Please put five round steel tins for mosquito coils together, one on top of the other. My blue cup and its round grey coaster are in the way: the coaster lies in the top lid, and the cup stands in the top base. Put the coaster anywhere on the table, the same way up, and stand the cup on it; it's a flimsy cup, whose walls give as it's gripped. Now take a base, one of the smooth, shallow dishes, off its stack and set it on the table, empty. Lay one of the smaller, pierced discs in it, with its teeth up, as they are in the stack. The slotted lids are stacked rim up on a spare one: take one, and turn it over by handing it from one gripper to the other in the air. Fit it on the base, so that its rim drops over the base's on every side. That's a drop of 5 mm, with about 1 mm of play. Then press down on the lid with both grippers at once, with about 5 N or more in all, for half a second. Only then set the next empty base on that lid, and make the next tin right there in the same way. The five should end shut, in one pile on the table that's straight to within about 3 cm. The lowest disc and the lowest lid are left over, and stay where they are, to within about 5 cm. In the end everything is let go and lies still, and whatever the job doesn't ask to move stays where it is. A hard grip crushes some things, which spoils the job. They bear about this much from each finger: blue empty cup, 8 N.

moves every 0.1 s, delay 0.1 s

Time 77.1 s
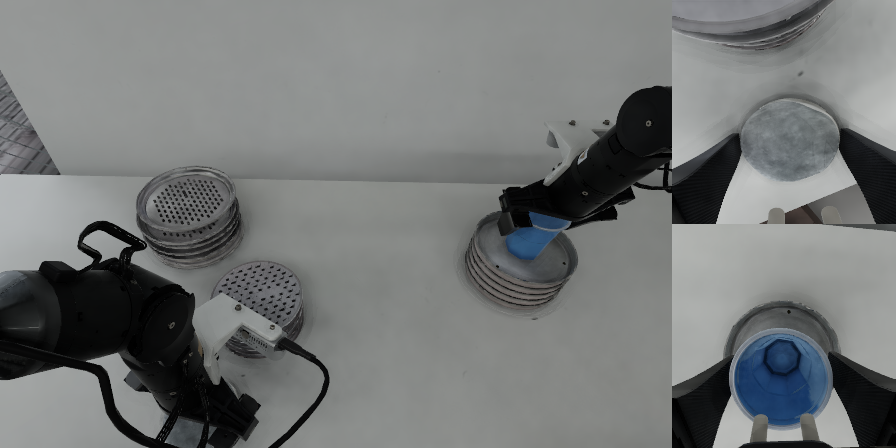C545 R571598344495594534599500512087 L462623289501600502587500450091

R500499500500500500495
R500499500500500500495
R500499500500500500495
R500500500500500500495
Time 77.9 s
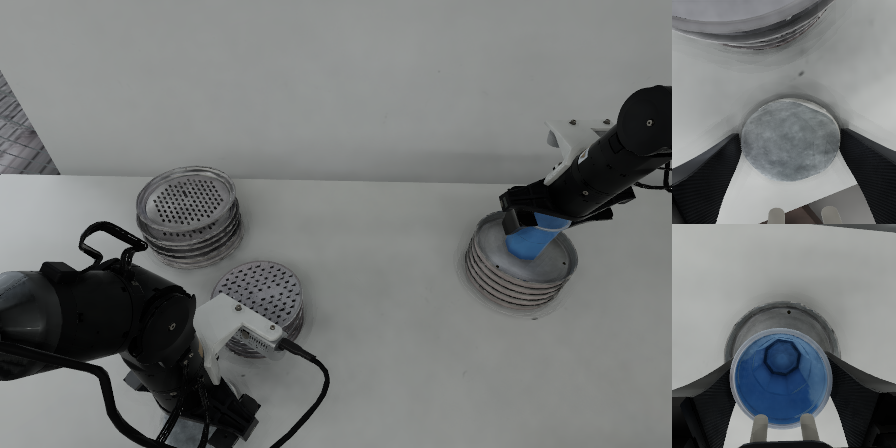C545 R571598344495594535599500512072 L462623289500600502587501450091

R500500500500500500495
R500500500500500500495
R500500500500500500495
R500500500500500500495
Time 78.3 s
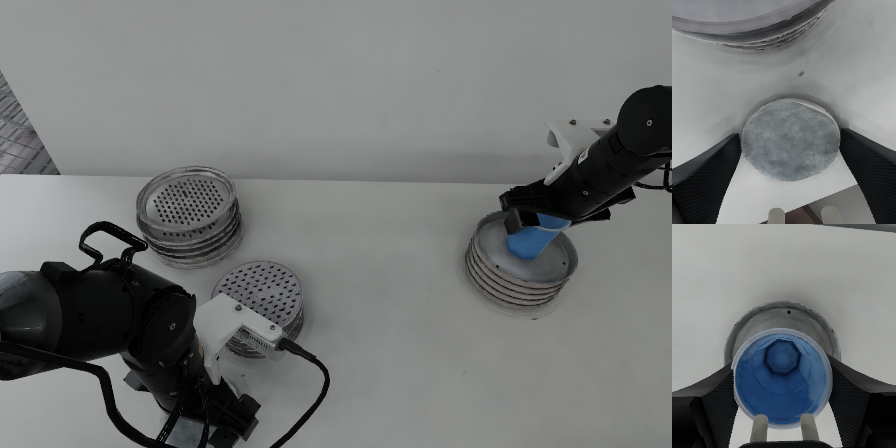C545 R571598344495594535599500512066 L462623289500600502587501450091

R500500500500500500495
R500500500500500500495
hold
hold
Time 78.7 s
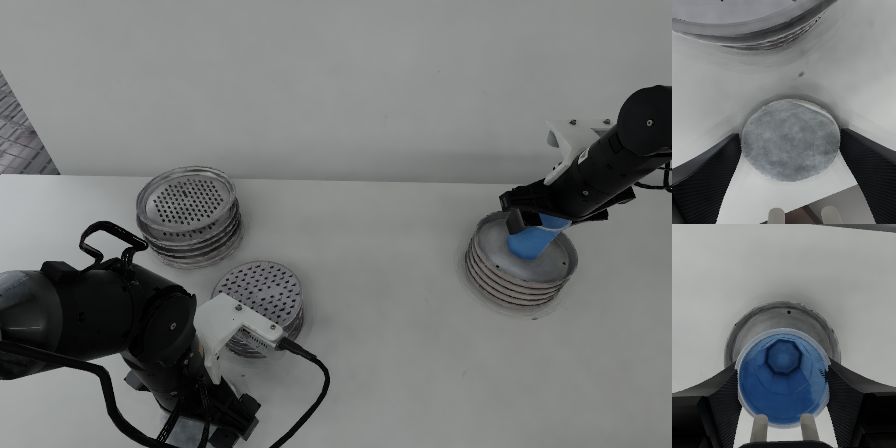C545 R571598344495594535599500512062 L462623289500600502587501450091

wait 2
L500493500
L500486500
L494473502502498499500
L487464503504496498500
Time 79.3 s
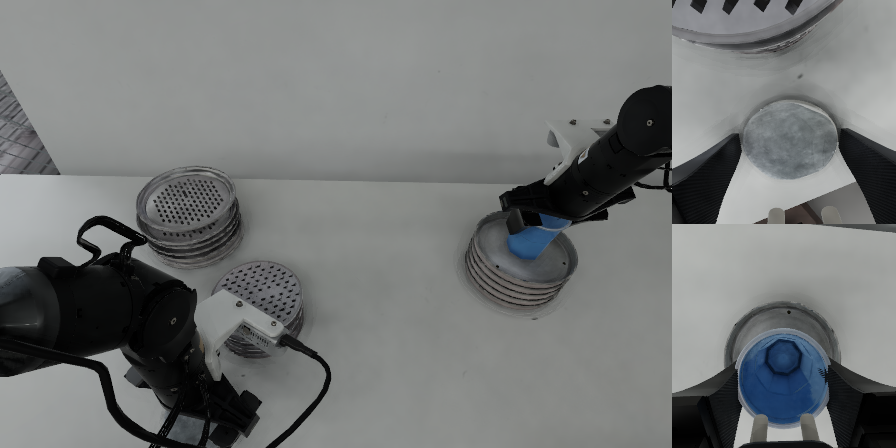C545 R571598344495594535599500512062 L462620289500600502587501450091

L485466503504495498500
L482475504505493498500
L480482505505491498500
R500493500 L478486507506490498500
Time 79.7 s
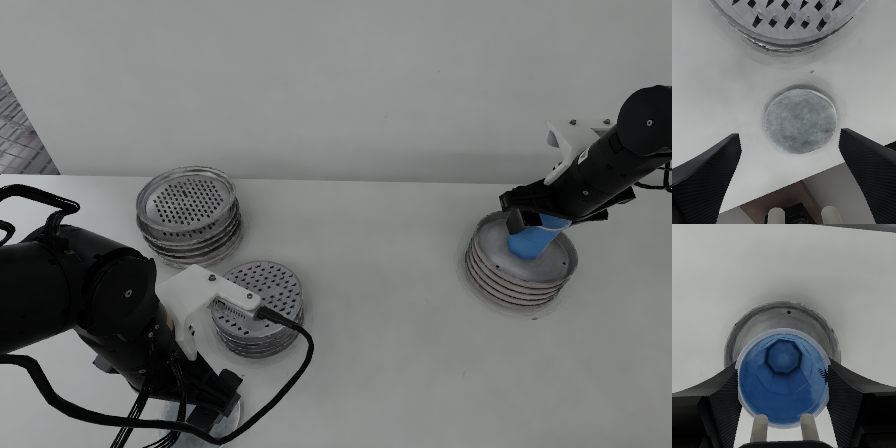C545 R571598344495594535599500512062 L457611291502600507591501458091

R500486500 L476487507507489498500
R489478494500497500500 L477489505506489498500
R479474488501494500500 L479491504506490498500
R475477486501493500500 L483494503505492499500
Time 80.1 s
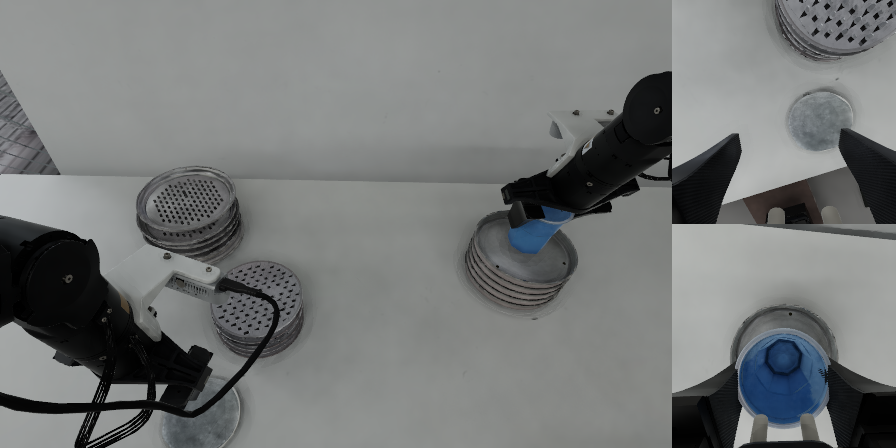C545 R568592343494593535599500515062 L450606293503599515596501471091

R470485483500492500500 L485494502504493499500
R467494481499491499500 L486494504504493499500
R463499479498489499500 L485494505505493499500
R473503482498492499500 L488496503504495499500
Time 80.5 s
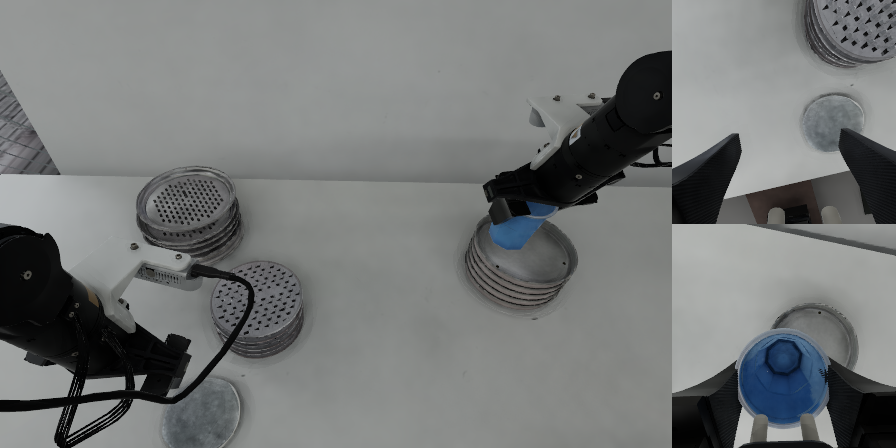C545 R556587338490593536596500527062 L445604294502598519598502479091

R474505482497492499500 L488495503504495499500
R471505480497491499500 L488494504504494499500
R466504478498489499500 L486493505505493499500
R474504482498491499500 L490495504504494499500
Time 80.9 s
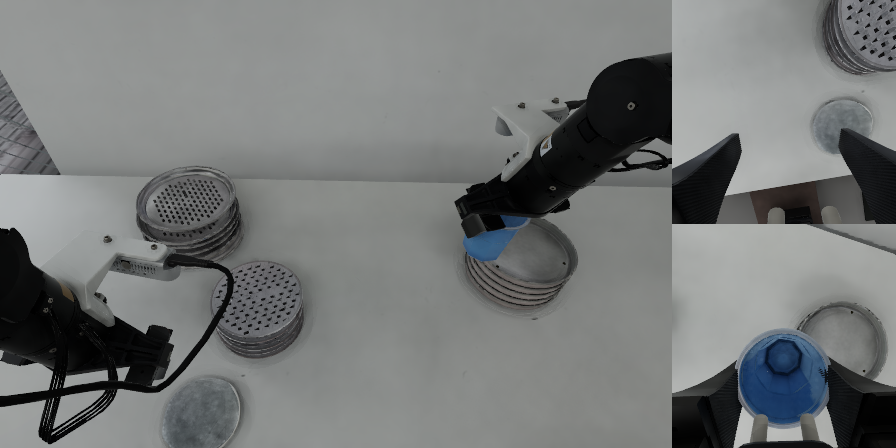C545 R546587332486593534593500538062 L441603295501597522599502486091

R474505482498491499500 L489495505504494499500
R471505481498491499500 L488494506505493499500
R465505477498489499500 L485492507506492499500
R473505482498491499500 L489493507505494499500
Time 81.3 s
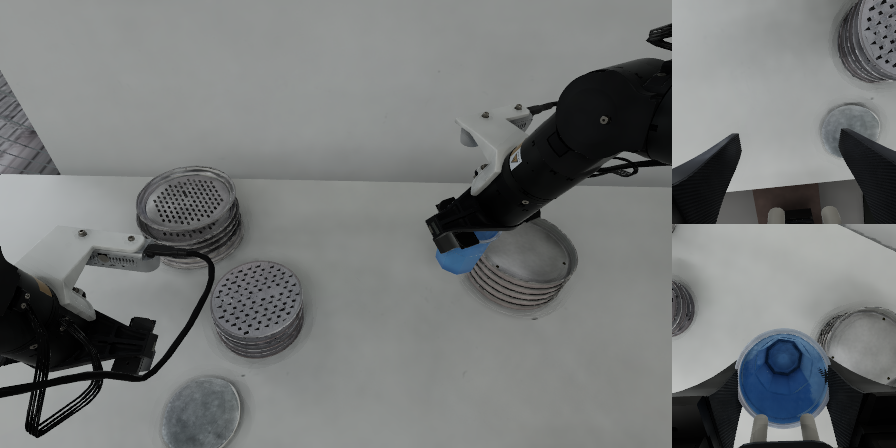C545 R534587326482593532587500550062 L436601296499597525600502495091

R473505482498491499500 L489493508505494499500
R471505481498490499500 L488491509506493499500
R465504479499489499500 L486489510507492500500
R472504484499491499500 L489490510507494500500
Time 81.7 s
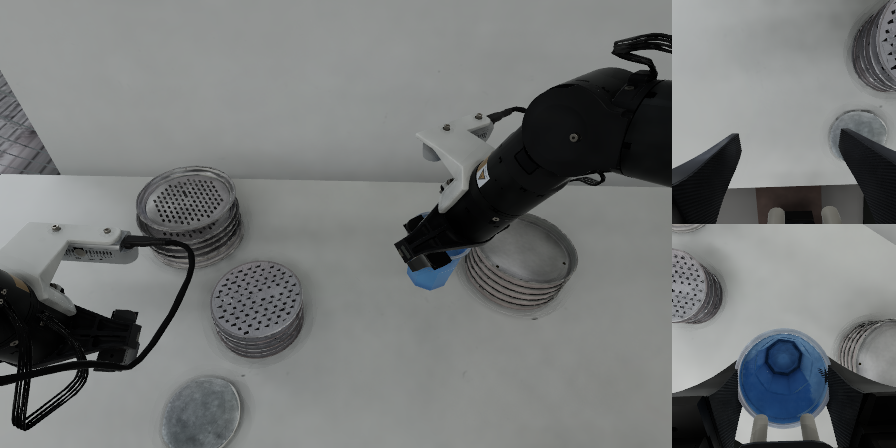C545 R525587320479593530581500558062 L433600296498596527600502501091

R472504485499491499500 L487490510507494500500
R469505484499491499500 L484489511507493500500
R464505481499489499500 L482487512508492500500
R472505485499492499500 L487489512507494500500
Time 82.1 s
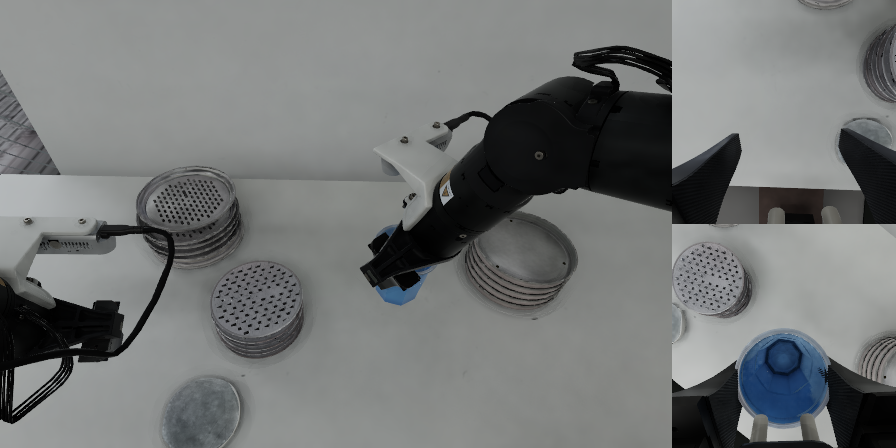C545 R513587314474593527573500569062 L428597297495595530599502510091

R472505485499492499500 L486488512507494500500
R469504484499491499500 L484487513508493501500
R463504481500490499500 L481486514508492501500
R472504484500492499500 L486488513507494501500
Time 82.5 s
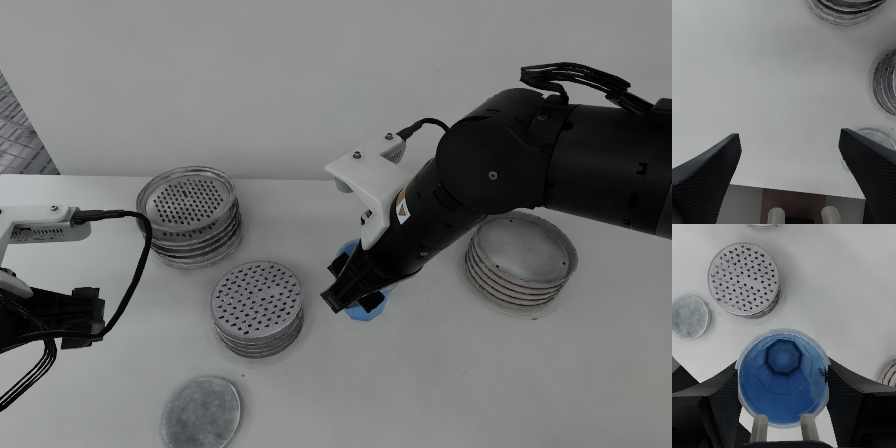C545 R504587309472593525566500575062 L424595298493594532599502516091

R472504484500493500500 L484487513508494501500
R469503484500492500500 L481487513508493501500
R463502482500491501500 L478485514508492501500
R471502486500493500500 L483487514507494501500
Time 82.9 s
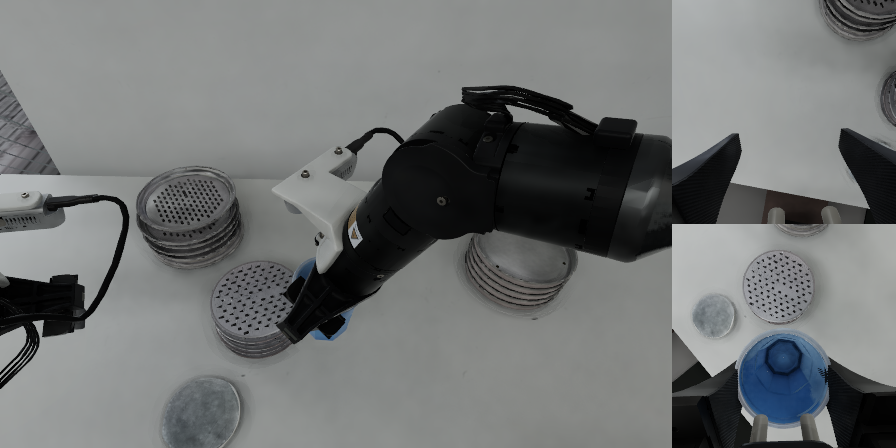C545 R494588304469592522558500581062 L419593299490593535597502524091

R472502485500493500500 L482487514507494502500
R469502483500493501500 L480488514507493502500
R464501481501492501500 L477486515508492502500
R471501485501494501500 L480488514507494502500
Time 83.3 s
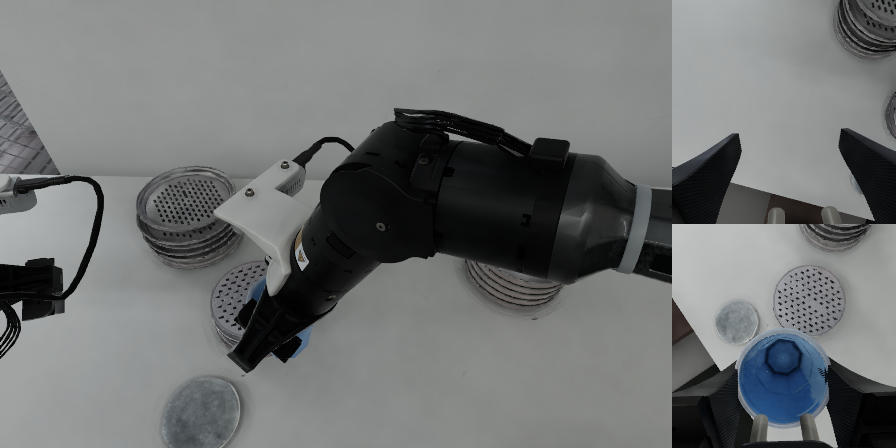C545 R483588298466592520551500586062 L415590301487592537595502530091

R472505485500494501500 L479487515507494502500
R470510484500494500500 L476485516508493502500
R467512484500493500500 L475484516508492503500
R473509486500495500500 L479486515508494503500
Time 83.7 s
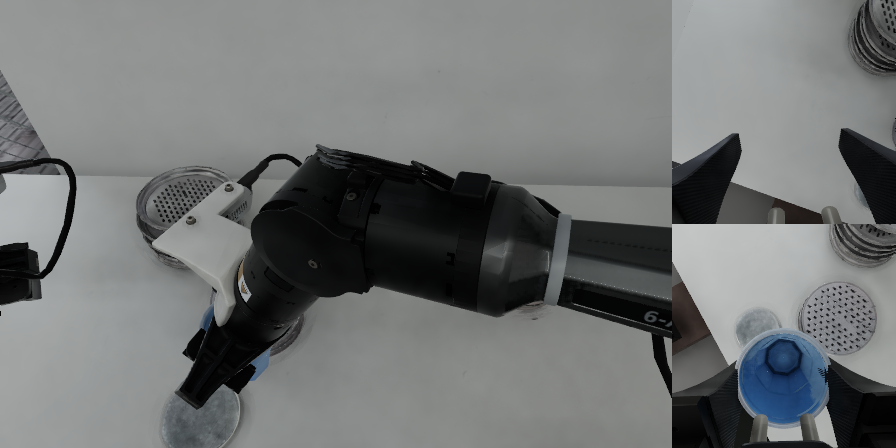C545 R473591293464592517544500590062 L409587303483591538593502538091

R480511490499496499500 L481487514508495503500
R486513493 L481487513507495503500
R489514495499498498500 L482487513507496503500
R491512496 L484488513507496503500
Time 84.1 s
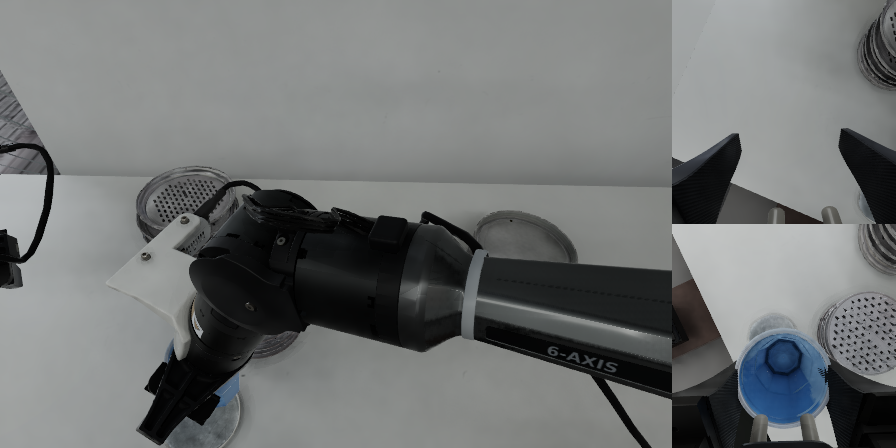C545 R468597290466593515540500592062 L405585304481590539591502542091

R491507497500499499500 L485489512507497503500
R493504497 L487489511507497503500
R493502498500499500500 L487489511507497503500
R494502498 L488489512507497503500
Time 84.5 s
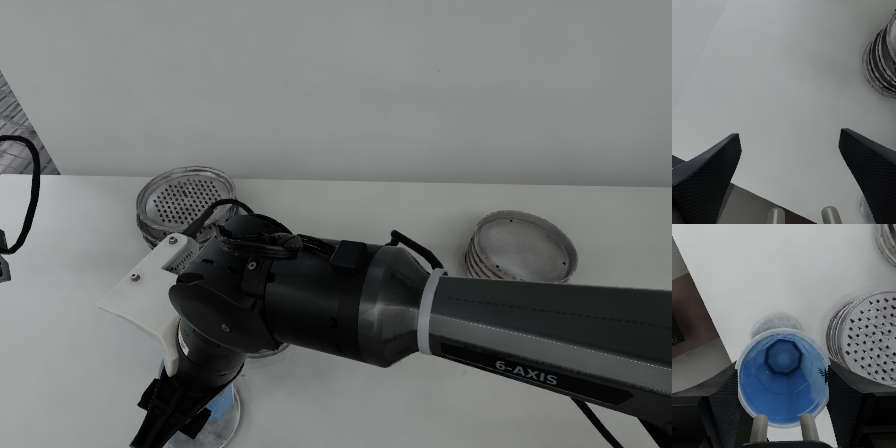C545 R465601288467594513538500592062 L402584305479590539590502544091

R495502498 L488489512507498503500
R496502498500499500500 L488489512507498503500
R496500499 L489490511506498503500
R497497500 L491491511506499502500
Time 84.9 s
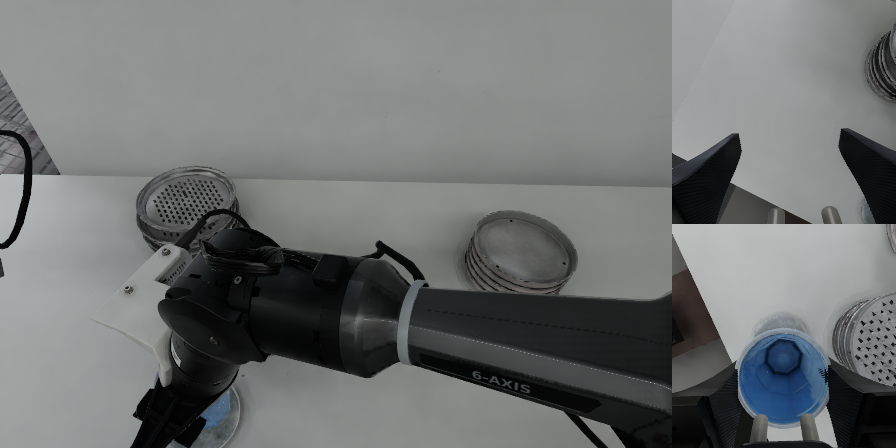C545 R464604288468594513537500593062 L401584305478589539589502545091

R498495500 L492491510506499502500
R498493500 L493492510506499503500
R498493500 L494492510506500503500
R498493500 L494492510506499503500
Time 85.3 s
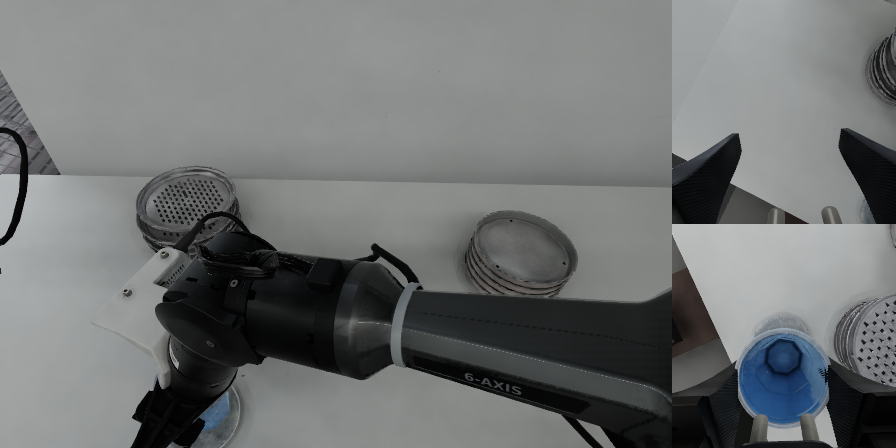C545 R464604288468594513537500593062 L400583306477588541589501546091

R499495500 L494493508505500502500
R499496500 L497495506504500501500
R500496500 L498497503
R500496500 L499499502
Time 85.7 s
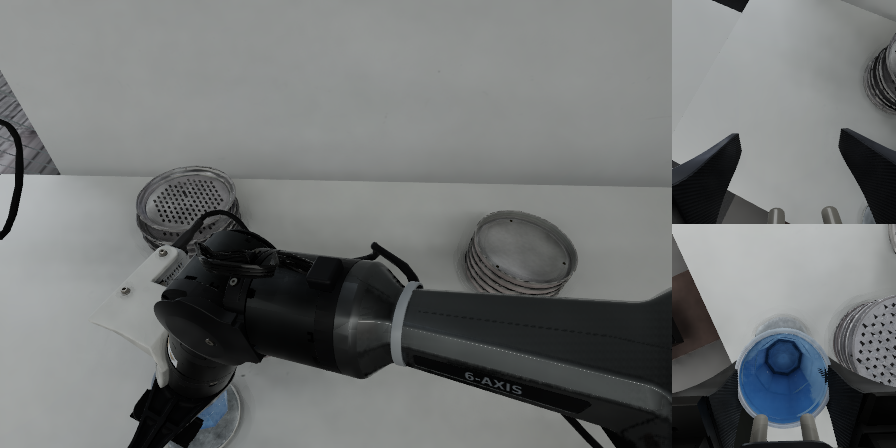C545 R464603288468594513537500593062 L399582308476587544588500547091

R500497500 L500499500
hold
hold
hold
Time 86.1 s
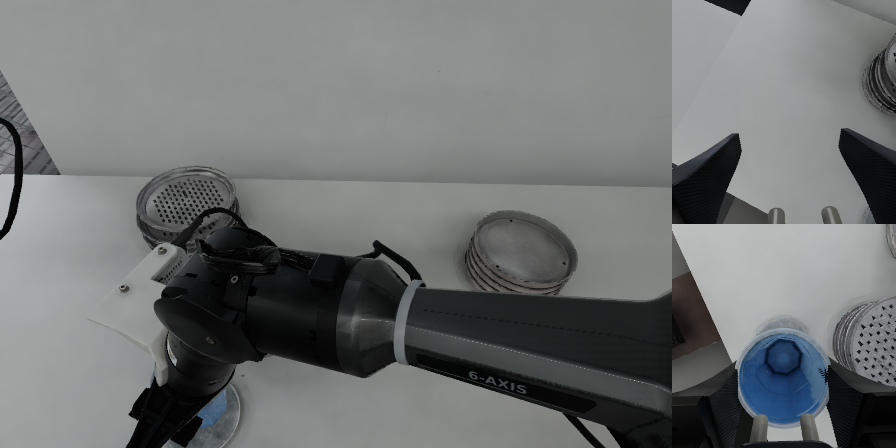C545 R464602288467594513537500593062 L399582308476586544589500546091

hold
R497506503
R494511504
R493514505
R493517505
R493515506
R495513505
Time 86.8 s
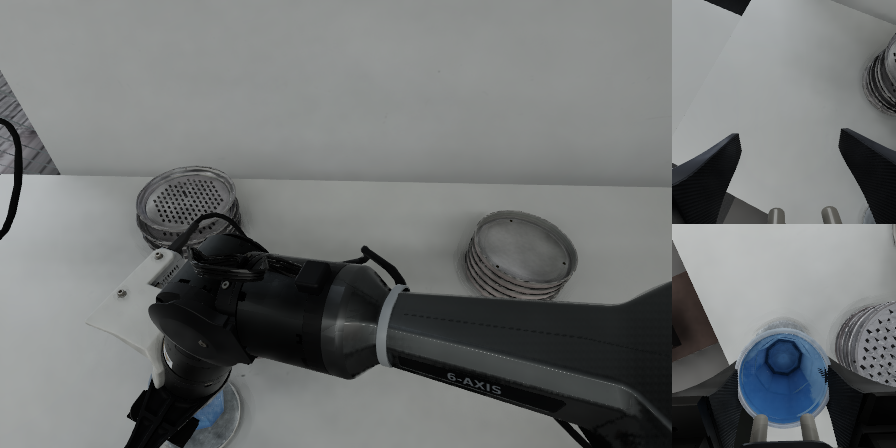C545 R462606289468594512537500593062 L399582308476586544589500546091

R496511505
R497509504
R499511504
R500513503
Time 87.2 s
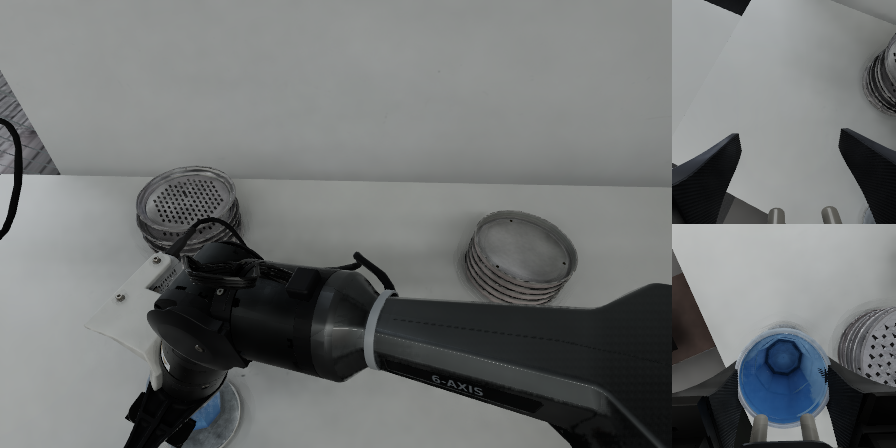C545 R461607289467594513536500593062 L399582308476586544589500546091

R500512503
R501511503
R501509503
R501508503
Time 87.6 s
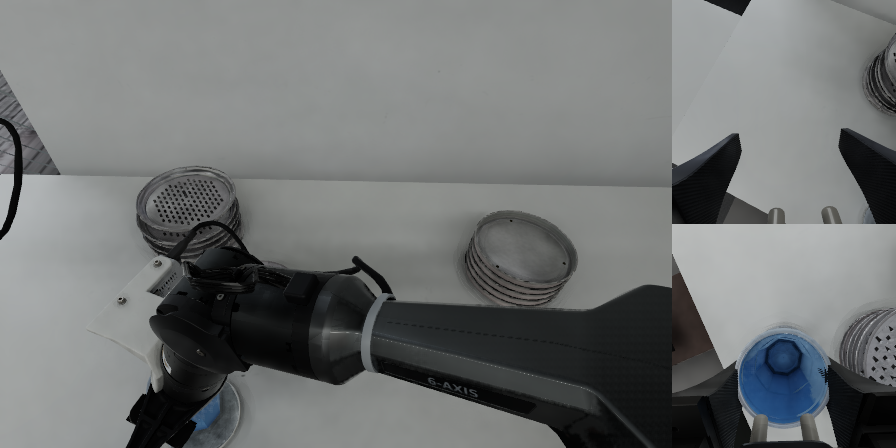C545 R461608289467594513536500593062 L399582308476586544589500546091

R501507503
R501507503
R501506503
R501504502
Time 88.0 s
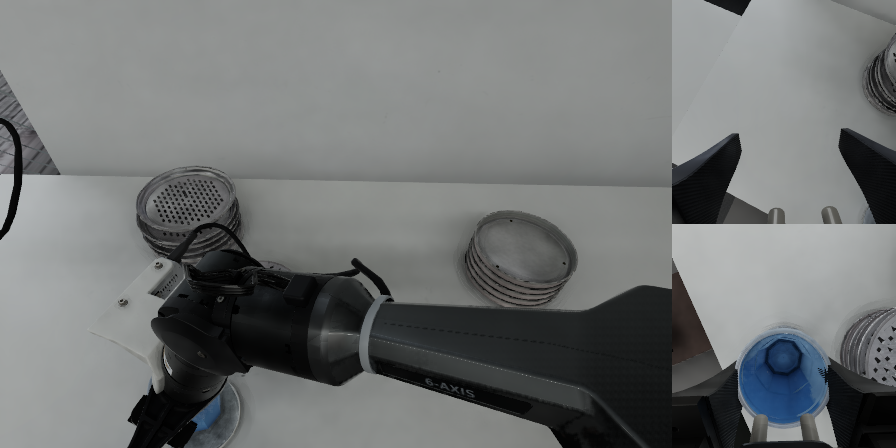C545 R461610289467594513537500593062 L399582308476586544589500546091

R501502501
hold
hold
hold
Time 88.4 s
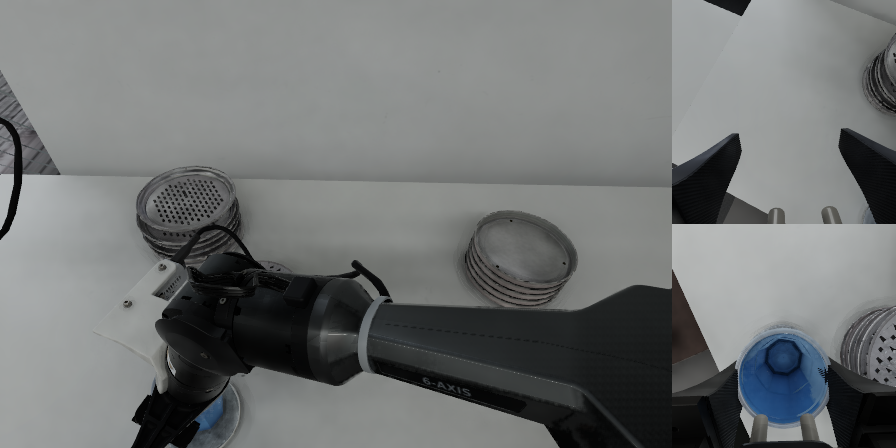C545 R461611290467594513537500593062 L399582308476586544589500546091

hold
R500499500500500500526 L508503504498505500460
R500499500500500500526 L516505508496511501460
R500499500500501500515 L521506511494515501460
L524507512493517500460
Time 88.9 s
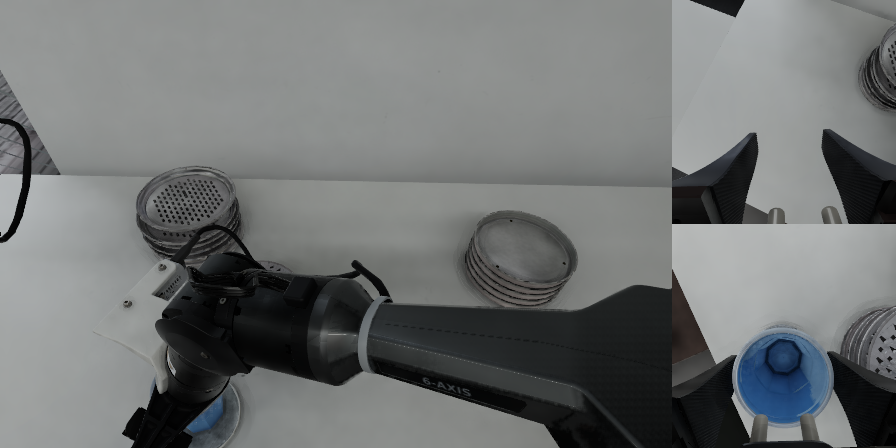C545 R461611290467594513537500593087 L402582309479587544592502539046

R500484500 L523508512494517500471
R501469499 L523508511494516500487
R501468499 L517507509495512500500
R513467504 L516506508495511500500
